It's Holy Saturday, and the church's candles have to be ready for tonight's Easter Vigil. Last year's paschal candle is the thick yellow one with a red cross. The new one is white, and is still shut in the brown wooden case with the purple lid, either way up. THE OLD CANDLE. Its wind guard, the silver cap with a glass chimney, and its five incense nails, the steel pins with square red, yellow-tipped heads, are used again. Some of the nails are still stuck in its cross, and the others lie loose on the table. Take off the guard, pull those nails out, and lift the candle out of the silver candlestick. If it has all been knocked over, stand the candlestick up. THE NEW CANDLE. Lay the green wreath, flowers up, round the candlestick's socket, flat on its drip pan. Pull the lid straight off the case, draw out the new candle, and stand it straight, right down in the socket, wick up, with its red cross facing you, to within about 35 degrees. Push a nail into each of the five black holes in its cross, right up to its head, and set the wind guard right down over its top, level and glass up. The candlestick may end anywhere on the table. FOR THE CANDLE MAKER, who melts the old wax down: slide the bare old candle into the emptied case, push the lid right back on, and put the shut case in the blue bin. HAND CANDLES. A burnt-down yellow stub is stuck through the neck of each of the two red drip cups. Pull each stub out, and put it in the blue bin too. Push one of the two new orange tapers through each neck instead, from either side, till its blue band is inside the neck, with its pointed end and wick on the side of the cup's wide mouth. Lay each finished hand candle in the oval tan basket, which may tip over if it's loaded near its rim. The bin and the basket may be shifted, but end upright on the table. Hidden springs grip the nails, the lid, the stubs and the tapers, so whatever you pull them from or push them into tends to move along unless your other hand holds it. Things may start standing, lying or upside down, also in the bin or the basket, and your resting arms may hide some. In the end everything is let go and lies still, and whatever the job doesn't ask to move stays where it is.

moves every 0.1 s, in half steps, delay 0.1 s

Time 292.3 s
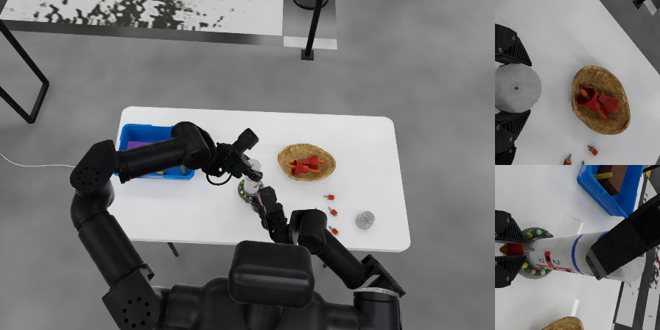C564 R513794359474572565593500537016e595759271 L510772378540587529559500419056e412690324

R503494510 L498504498
R501494508 L498504498
R501494506 L498504498
R501494506 L498504498
R503494506 L498504498
R504496504 L498504498
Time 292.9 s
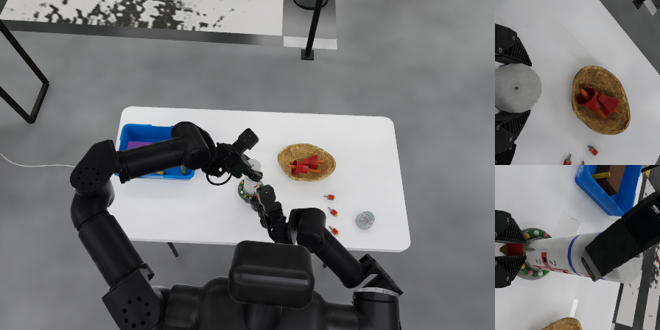C564 R513793360474571565593500537016e593760271 L510772378540587529559500419056e412690324

R502498502 L498504498
L498504498
L498504498
R502498504502498500490 L498504498
R503498506502494500490 L498504498
R505500505500492500490 L498504498
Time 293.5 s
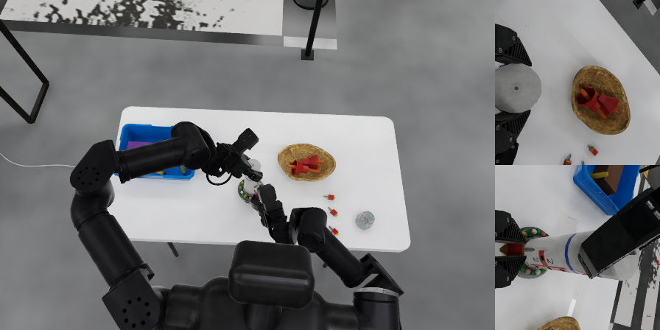C564 R514793360473571565592500539016e595759272 L510772378540587529559500419056e412690324

R505500505500492500490 L498504498
R505500505500492500490 L498504498
R507500505500490500490 L498504498
R509500507500490498490 L498504498
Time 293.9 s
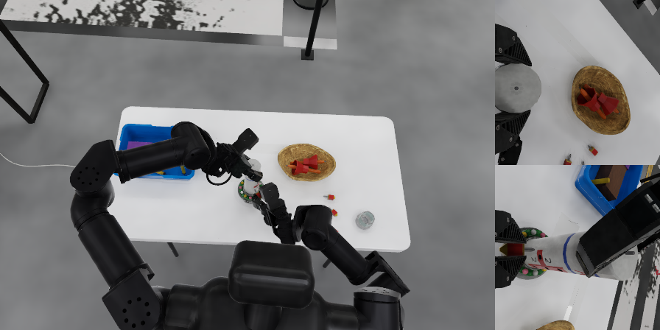C564 R514793361468571563589501545016e598757273 L510772378540587529559500419056e412690324

R509498509500492498490 L498504498
R507500507500492498490 L498504498
R509502505498492498490 L498504498
R509504505498492498490 L498504498
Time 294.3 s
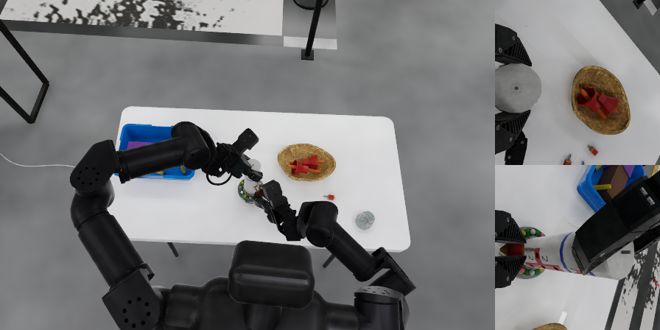C564 R515793362464571561586500550016e602754275 L510772378540587529559500419056e412690324

R507502507500492500490 L498504498
R509502507500492500490 L498504498
R507504505500492500490 L498504498
R507504507500492498490 L498504498
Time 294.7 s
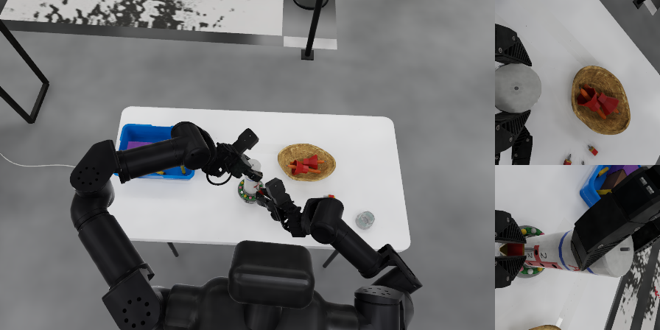C564 R516792364460571558583501556016e605752277 L510772378540587529559500419056e412690324

R505504505498494498490 L498504498
R503502506 L498504498
R497504506 L498504498
R493504507 L498504498
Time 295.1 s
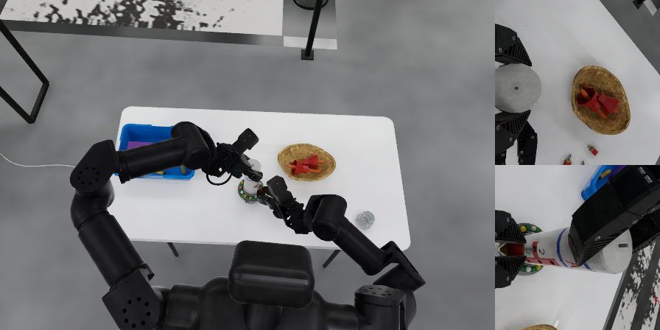C564 R517792365460571557582500557016e606751278 L510772378540587529559500419056e412690324

R491502507 L498504498
R491502509 L498504498
R490502513 L498504498
R491502511 L498504498
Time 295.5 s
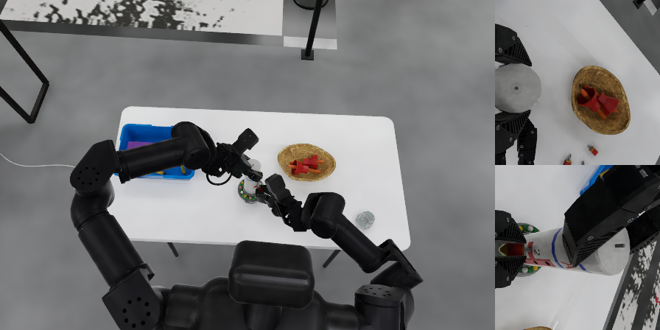C564 R515793367459572557582501558016e604751280 L510772378540587529559500419056e412690324

R491500511 L498504498
R490500513 L498504498
R492500513 L498504498
R495500507 L498504498
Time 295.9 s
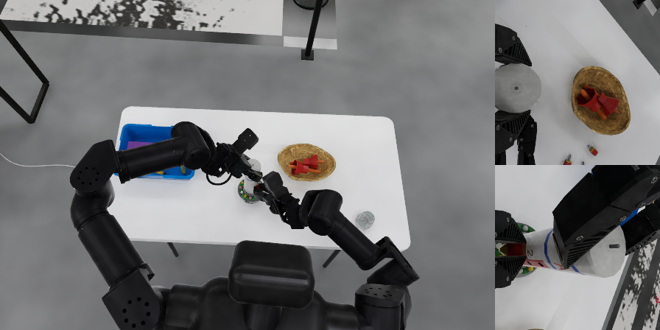C564 R514793369459572557582501558016e602751282 L510772378540587529559500419056e412690324

R498500504 L498504498
L500504496
L500504496
L500504496
L500504496
L500504496
L500504496
R498500504502500500519 L500504496
R498500504502500500519 L500504496
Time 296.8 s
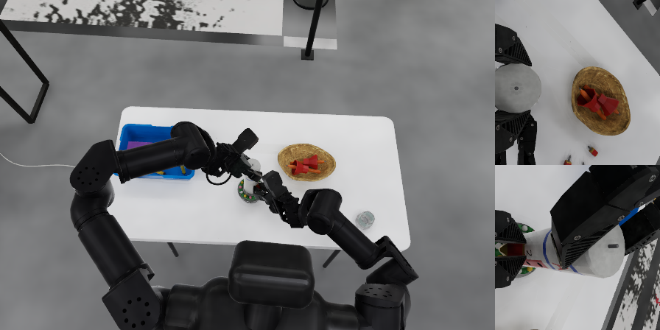C564 R514793369459572557581500558017e602751282 L510772378540587530559501419056e412690324

R500500502500500500516 L500504496
R500502498498500500507 L500504496
L500504496
L500504496
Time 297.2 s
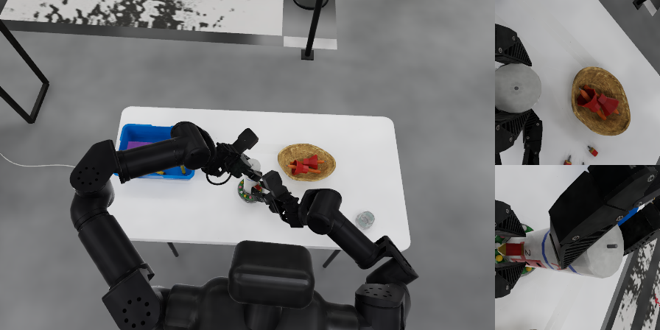C564 R513793369459571557581500558033e603751282 L510772378540587530559501419056e412690324

L500504496
L500504496
L500504496
L500504496
R514492480 L500504496
R531484459 L500504496
R553492458 L500504496
R564504465500498500500 L500504496
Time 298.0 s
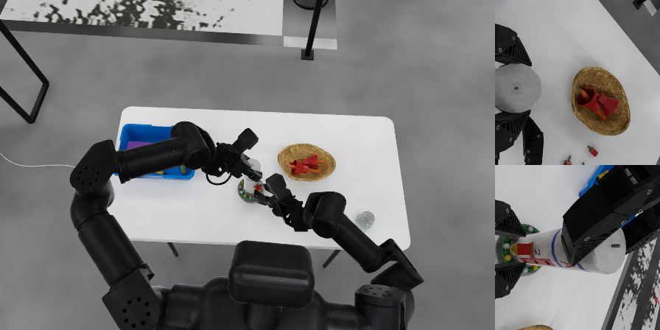C564 R519791364459571557581501558033e608749278 L510772378540587530559501419056e412690324

R553508476 L500504496
R554514482 L500504496500506500490
R560518483500496500500 L500504496500510500490
R575522483 L498504496500512500490
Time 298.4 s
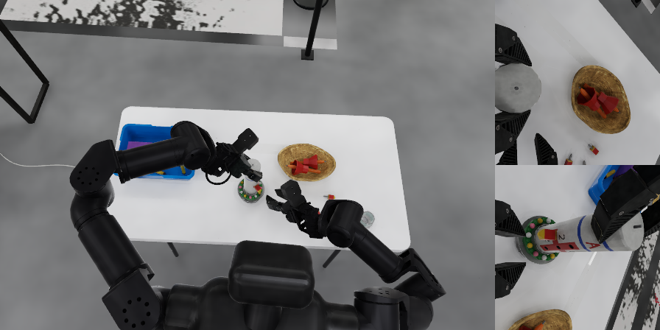C564 R530793360458571556580501559033e618744270 L510772378541587528556501417056e413690324

R575522483 L498504498498516502490
R573522482500498500500 L498504498498518502490
R573524482 L498504498500518502490
R548518487 L496504498500510500490
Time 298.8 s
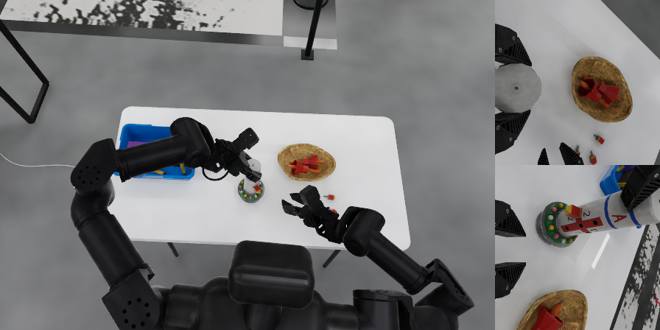C564 R544796358456570556580501561033e628735262 L510772377544587523545501411056e413689325

R550518486498498498500 L496504498498508500490
R558518485 L498504498498512500490
R578526485500498498500e530452463 L498504498500514502490
R548520485 L500504498500508500490
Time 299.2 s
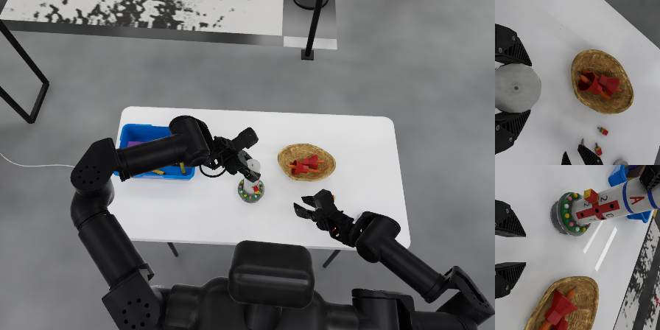C564 R555799356455570556579501562033e634727256 L510772377545587519537501407056e413689325

R550520486 L498504500
R558518485500496500500 L498504500
R579524483 L500504500
R550518486 L500504500
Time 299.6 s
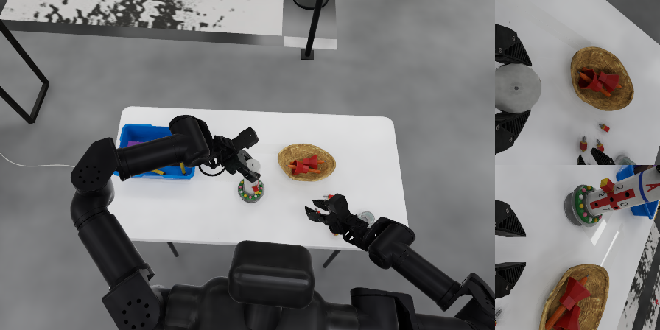C564 R566802354455570555578501563033e638720252 L510772377546587519536501407056e413689325

R548520485 L500504500
R556518484498496500500 L500504500
R579526483 L500504500
R552516488 L500504500
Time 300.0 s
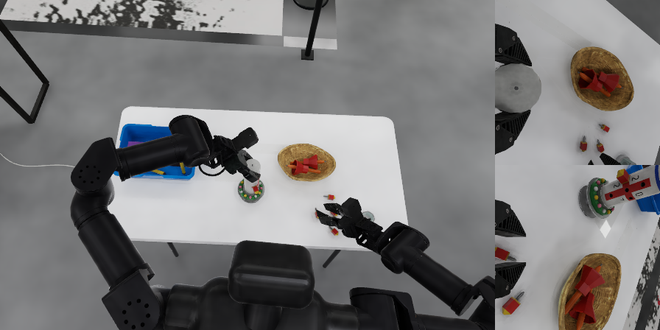C564 R577806351454570554577501564033e640713251 L510772377546587519536501407056e413689325

R550518486 L500504500
R556518484500496500500 L500504500
R571526482 L500504500
R542520485 L500504500
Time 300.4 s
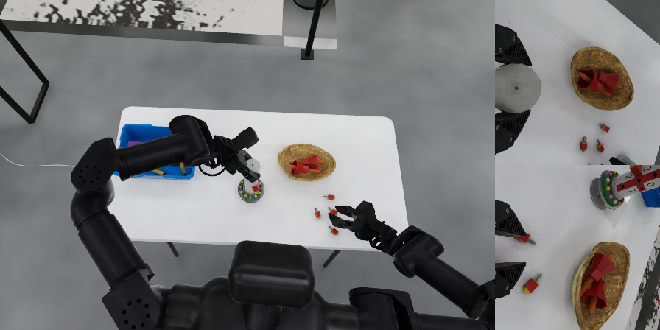C564 R588808350454570554576500565033e642708251 L510772377546587519536501407056e413689325

R534518488 L500504500
R533516490500496500500 L500504500
R540520489 L500504500
R525514491 L500504500
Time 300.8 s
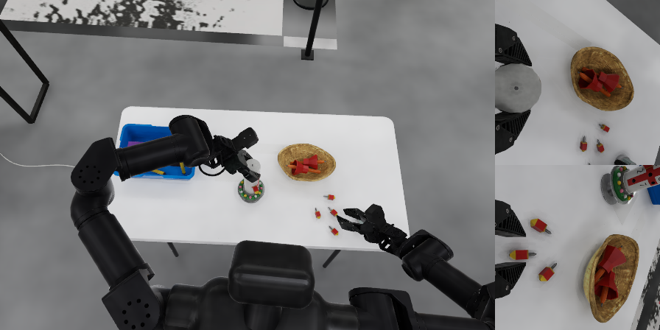C564 R595811348454570554575500566033e642708250 L510772377546587519536501407056e413689325

R506516499 L500504500
R495518505 L500504500
R491514509 L500504500
R493510509 L500504500
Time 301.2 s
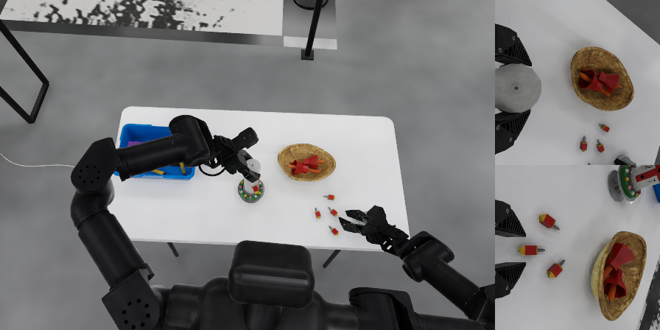C564 R596815349454571553575500566033e641711250 L510772377546587519536501407056e413689325

R493510507 L500504500
R493512507 L500504500
R493512507 L500504500
R496508504 L500504500
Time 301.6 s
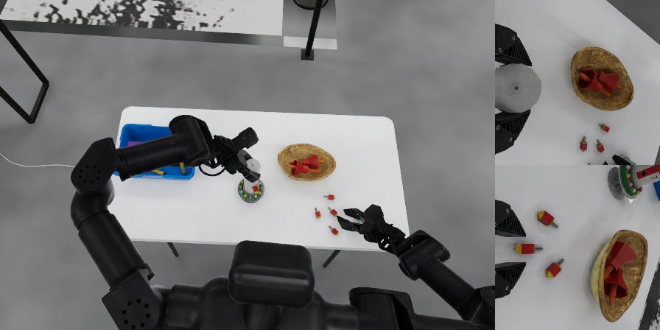C564 R595817351454571553575500566033e640715249 L510772377546587519536501407056e413689325

R498504502 L500504500
Re497508494 L500504500
R496502498 L500504500
R496500498 L500504500
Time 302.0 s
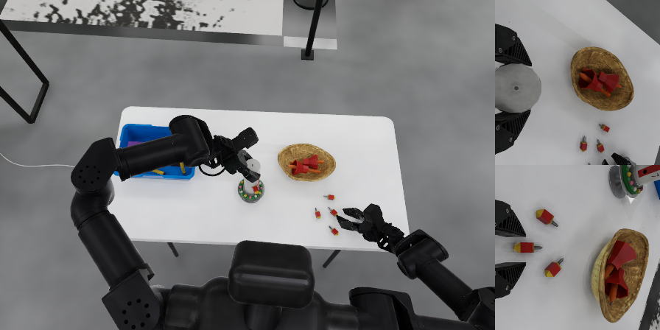C564 R595817351454571554576500565033e639717249 L510772377546587519536501407056e413689325

R496500496 L500504500
L500504500
L500504500
L500504500
L500504500
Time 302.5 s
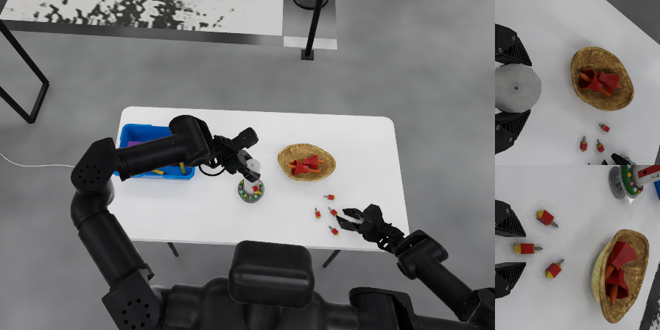C564 R595817351454571553575500566033e639717249 L510772377546587519536501407056e413689325

L500504500
L500504500
R491510507 L500504500
R486518515 L500504500
R486518516 L500504500
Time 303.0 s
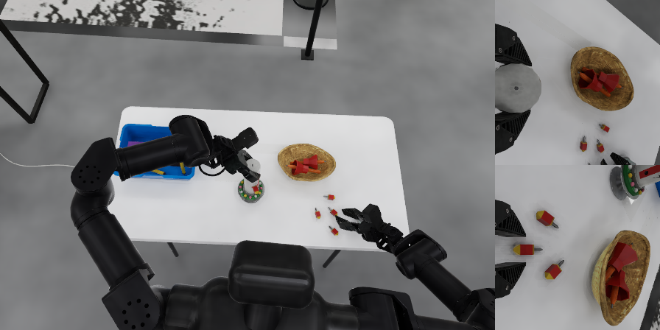C564 R593819352453571553575500566033e638719249 L510772377546587519536501407056e413689325

R493510511 L500504500
R495510509 L500504500
R495512509 L500504500
R493512509 L500504500
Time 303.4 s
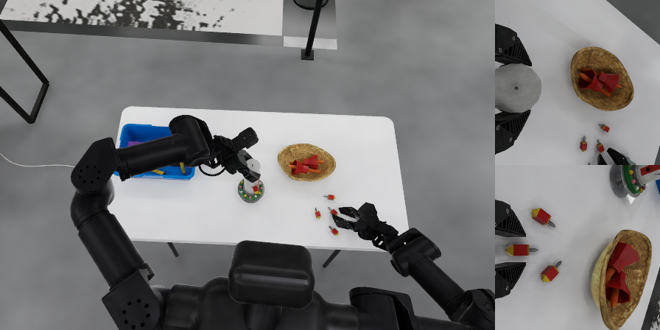C564 R591821354453571553575500566033e637723249 L510772377546587519536501407056e413689325

R493510509 L500504500
R495512509 L500504500
R495512507 L500504500
R498508504500500502473 L500504500
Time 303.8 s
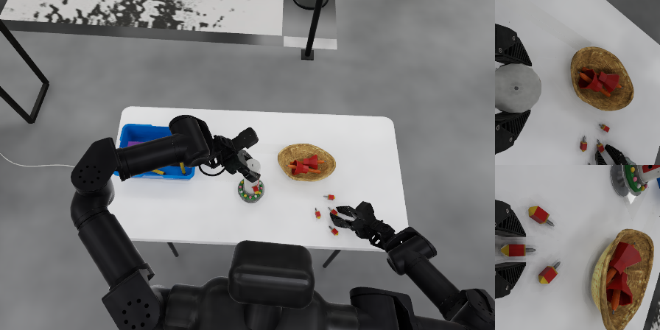C564 R590823355453571553575500566033e635726250 L510772377546587519536501407056e413689325

R500504502500500502473 L500504500
R502502502500500500480 L500504500
R500500502500500500491 L500504500
R500500500500500500491 L500504500
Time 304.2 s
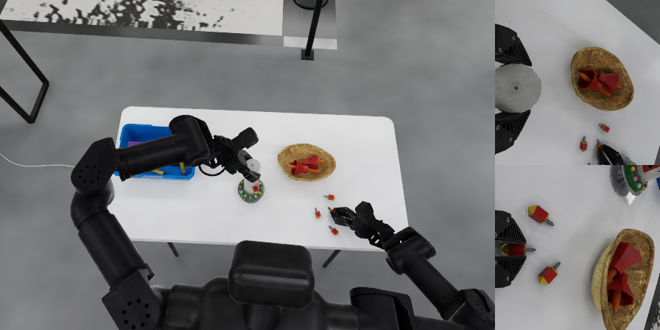C564 R590823355453570553575500566016e635727250 L510772377546587519536501407056e413689325

R500502500500500500491 L500504500
L500504500
L500504500
L500504500
L500504500
L500504500
L500504500
L500504500
L500504500
R494474499 L500504500
R488450499500496500490 L500504500
R457438503502486500490 L500504500
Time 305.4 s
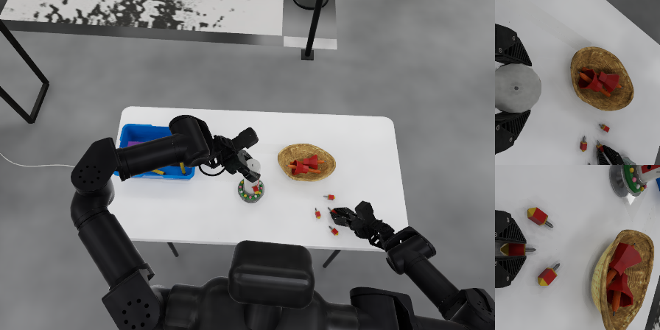C564 R589819355452571552574501567016e636725250 L510772377546587519536501407056e413689325

R433444504502480502490 L500504500
R421452505504478504490 L500504500
R427462508506480503490 L500504500
R431470506504482502490 L500504500
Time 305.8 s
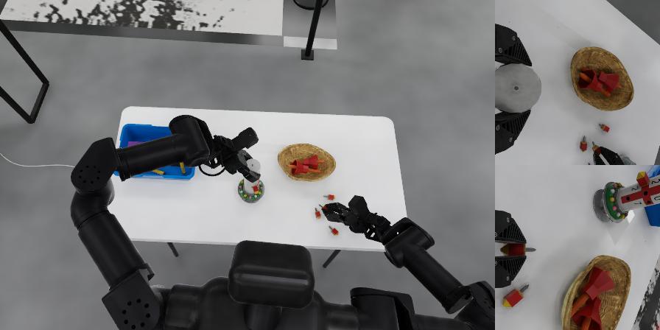C564 R576811355445570546564501577016e636723253 L510772377546587519536501407056e413689325

R429472508504482500490 L500504500
R428472512504482500490 L500504500
R422472511504480500490 L500504500
R423474517504482500490 L500504500
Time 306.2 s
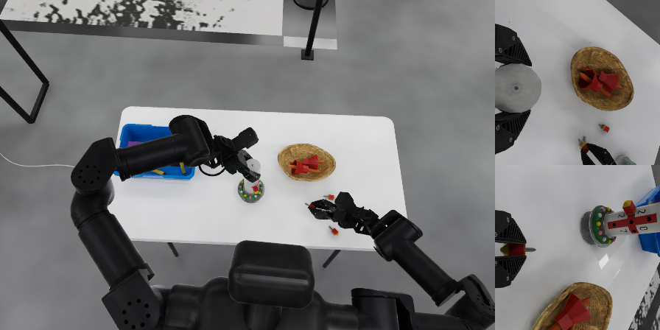C564 R562808356439569539554500584016e634728257 L510772377546587519536501407056e413689325

R423472521504484500490 L500504500
R423472521504484498490 L500504500
R425472525502486498490 L500504500
R426474530502488498490 L500504500
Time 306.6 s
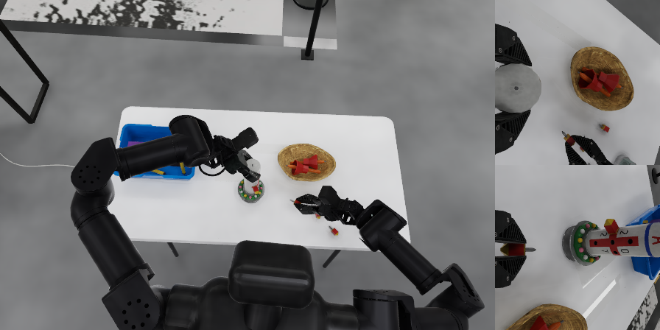C564 R548804359437570532544499590016e628734264 L510772377546587519536501407056e413689325

R426474532502488498490e458536547 L500504500
R430482532500492500490e454534547 L500504500
R438488531 L500504500
R453494525498500500490 L500504500
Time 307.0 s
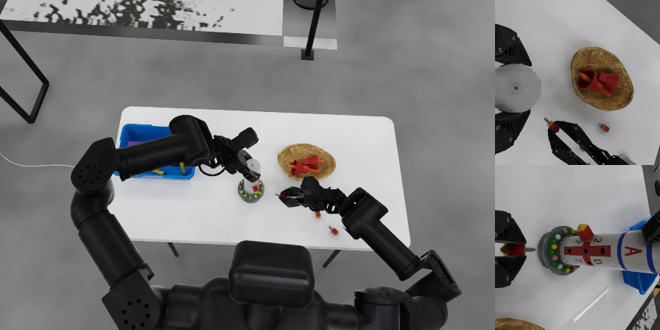C564 R534802365436571529539498592016e621740272 L510772377546587519536501407056e413689325

R463494520 L500504500
R476492517 L500504500
R482498514 L500504500
R484502512 L500504500
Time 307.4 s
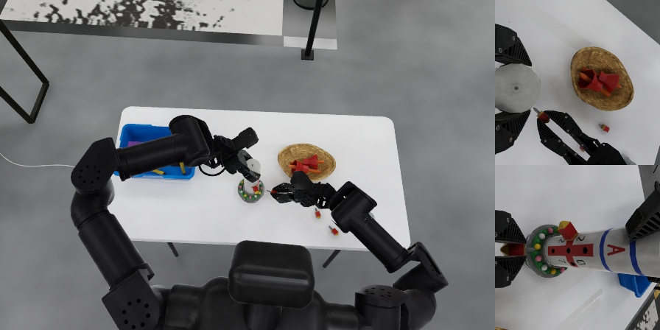C564 R529802367436571528539499592016e616743277 L510772377546587519536501407056e413689325

R483502510498500500490 L498504500
R485500510 L500504500
R485498510 L500504500
R487500509 L500504500
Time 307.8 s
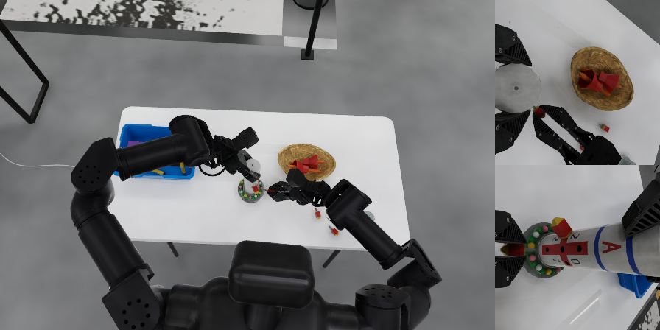C564 R525803369436572527539500592016e614744280 L510772377546587519536501407056e413689325

R487500507 L500504500
R491500507 L500504500
R495498505 L500504500
R500496504 L498504500
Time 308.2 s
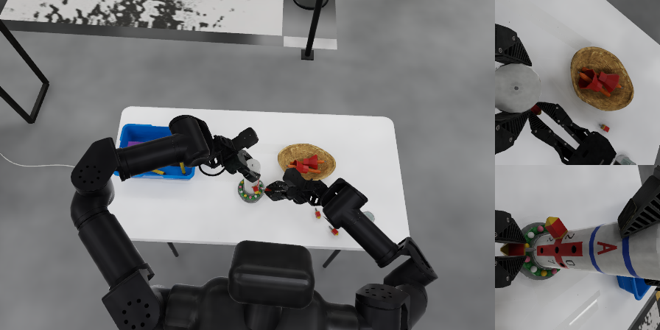C564 R523803370436572527539501592016e612744281 L510772377546587519536501407056e413689325

R500496504 L498504500
R500496504 L500504500
R500496504 L500504500
L500504498
L500504500
L500504500
R496496502 L500504500
R491496505500498500490 L500504500
R487496505 L500504500
R490500503 L498504500
R490502501 L498504500
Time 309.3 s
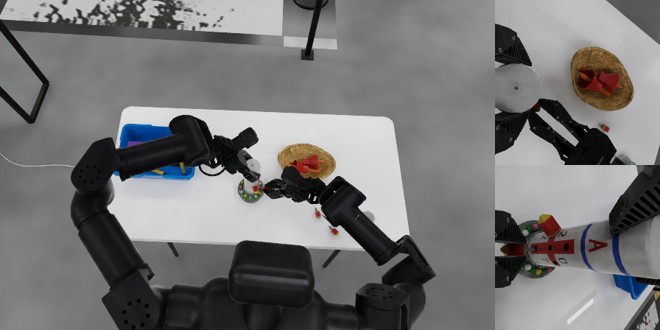C564 R522802371436572527539500592016e611745283 L510772377546587519536501407056e413689325

R490502503 L500504500
R487502505 L500504500
R485500506 L500504500
R487498505 L500504500
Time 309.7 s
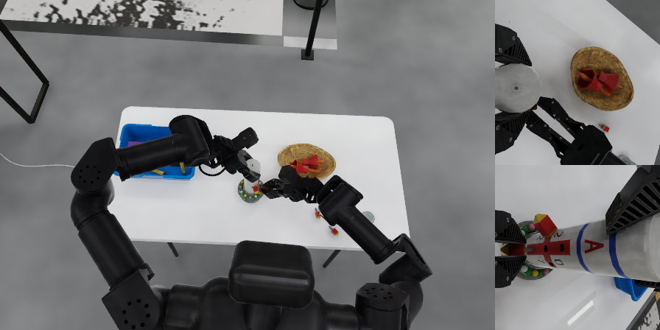C564 R520803372436572527539500592016e609745284 L510772377546587519536501407056e413689325

R487498505 L500504498
R483498506 L500504500
R483498506 L498504500
R490498503 L500504498
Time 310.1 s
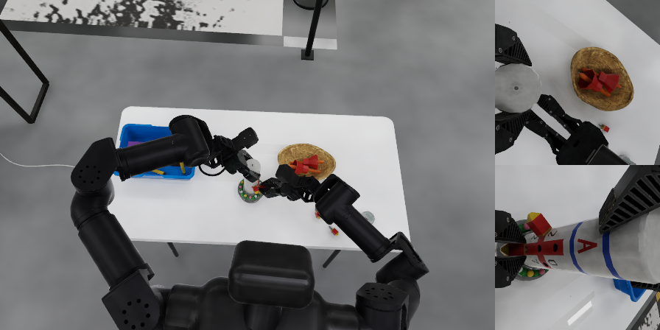C564 R517803373436572527539500592016e607745285 L510772377546587519537501407056e413689325

R496496502 L500504498
R496496502 L500504498
R496498502 L500504498
R496498502 L500504498
R496498500 L500504498
R496498500 L500504498
R498498500 L500504498
R498498500500500502519 L500504498
R498498500500500502519 L500504498
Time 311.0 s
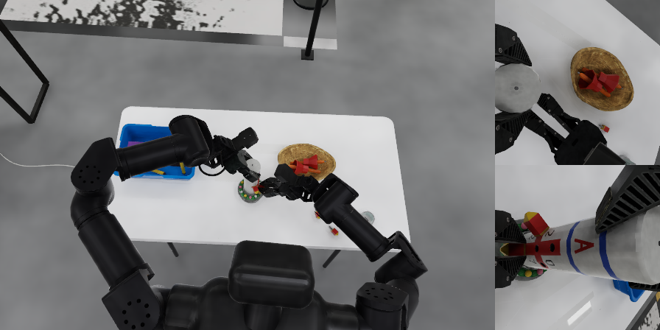C564 R517803373436572527539500592017e607746285 L510772377546587519537501407056e413689325

R500500500500500500516 L500504498
R502504498498500498507 L500504498
R504504498 L500504498
L500504498
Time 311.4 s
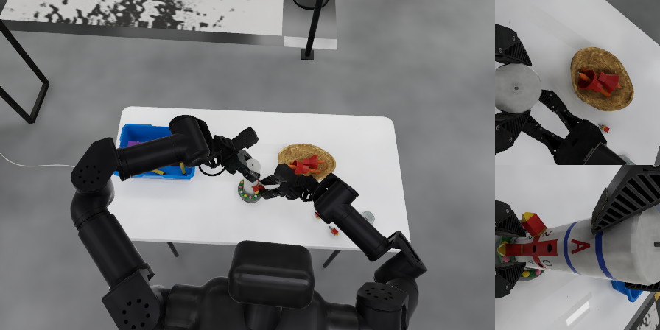C564 R517803373436572527539500592033e608745285 L510772377546587519537501407056e413689325

L500504498
L500504498
L500504498
L500504498
R525492491 L500504498
R549484480 L500504498
R564482471504508496500 L500504498
R564486467507516493500 L500504498
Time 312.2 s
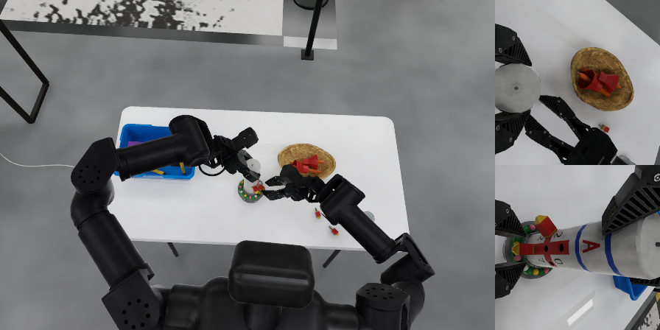C564 R525800370438573529541498591033e612744281 L510772377546587519537501407056e413689325

R544492471505512495500 L500504498
R544494471507516495500 L500504498
R556496466509524491500 L500504498
R549500461507520491500 L500504498
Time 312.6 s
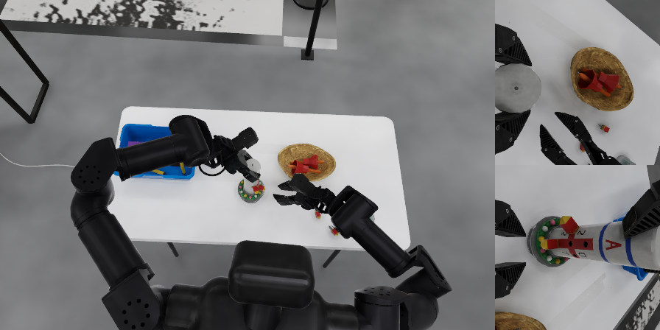C564 R536799365447574541553491585033e619742271 L510772377546587519537501407056e413689325

R549500461505518491500 L500504498
R557498460505520491500 L500504498
R561500457507522491500 L500504498
R561504457505520493500 L500504498
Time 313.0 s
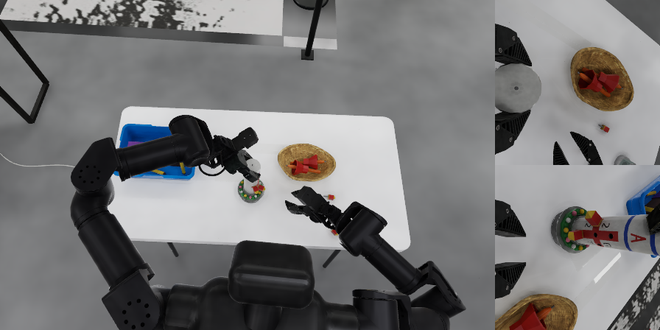C564 R547798358459575552563482575033e624741259 L510772377546587519537501407056e413689325

R562508453501516494500 L500504498
R565508457501516494500 L500504498
R540506470500510498500e510490453 L500504498
R540508470498508500500e512484453 L500504498
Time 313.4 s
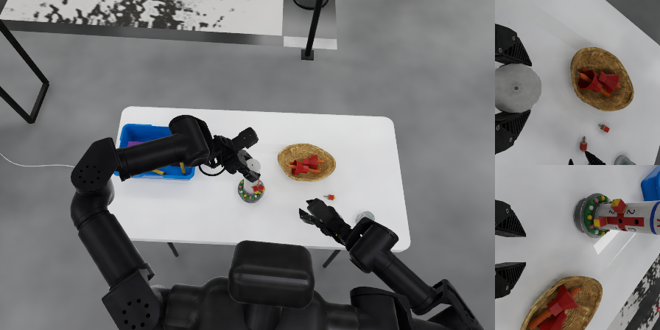C564 R559799351467576557570479568033e629736248 L510772377546587519537501407056e413689325

R550510466498508502500 L500504498
R565514459498510500500 L500504498
R544512469498508500500 L500504498
R540514468496504504500 L500504498
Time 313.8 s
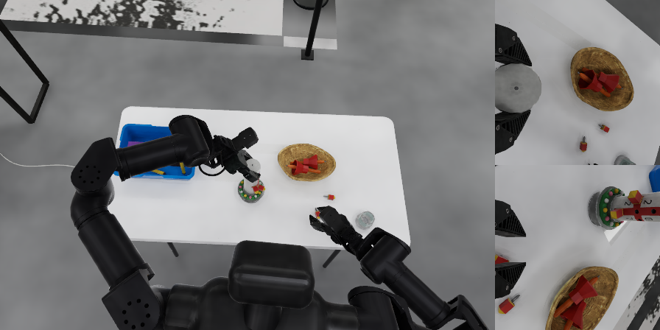C564 R569801345470576558574480564033e632730239 L510772377546587519537501407056e413689325

R550516466495502507500 L500504498
R569526458493504505500 L500504498
R548522467496504504500 L500504498
R544522469495502507500 L500504498
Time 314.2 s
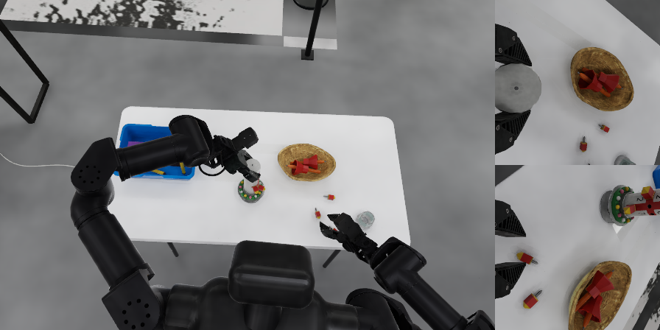C564 R578804339468576556575485564033e634722230 L510772377546587519537501407056e413689325

R550522466497500512500 L500504498
R569530460495502511500 L500504498
R548522469495502507500 L500504498
R545520475497502508500 L500504498
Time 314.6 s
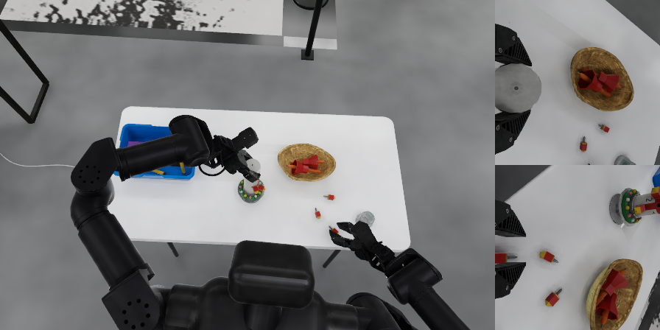C564 R587808333461575554576492565033e633719223 L510772377546587519537501407056e413689325

R539518476499498512500 L500504498
R547526475497500510500 L500504498
R539520480499500508500 L500504498
R523512489 L500504498
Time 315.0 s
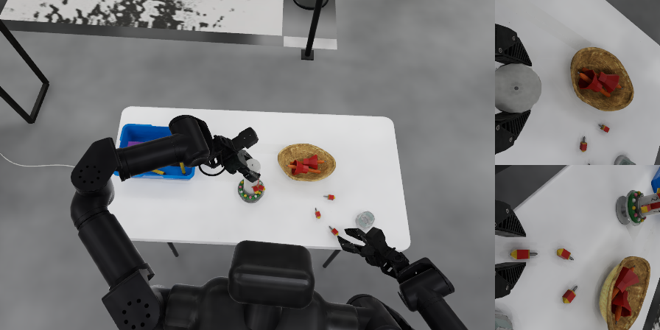C564 R593811329454571553575499567033e632719220 L510772377546587519537501407056e413689325

R510514499 L500504498
R495514507500502502500 L500504498
R495516509 L500504498
R495512511 L500504498
